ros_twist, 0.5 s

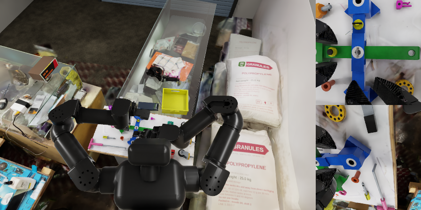R 293 76 60, 34 55 -77, 15 77 62, 37. L 364 142 53, 0 7 -100, -98 17 2, 34. Camera -159 -7 1091, 55 -3 -84, -2 -100 3

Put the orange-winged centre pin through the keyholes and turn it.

right_twist: {linear: {x: 0.003, y: -0.010, z: 0.021}, angular: {x: 0.03, y: 0.05, z: -0.05}}
right_gripper: {position: 0.037}
left_twist: {linear: {x: 0.082, y: 0.053, z: 0.082}, angular: {x: -0.28, y: -0.02, z: 0.22}}
left_gripper: {position: 0.036}
